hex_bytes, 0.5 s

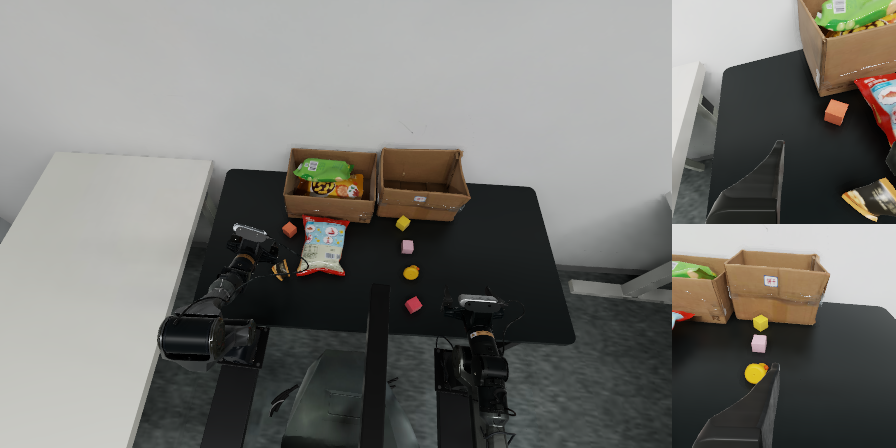R 373 900 323, 8 35 93, 100 -6 -6, 100. L -206 944 491, 10 59 80, 96 16 -23, 86. Camera 1110, 2 86 50, 100 -2 0

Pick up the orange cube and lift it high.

80080080080080080000079C863AFB4926629CA331
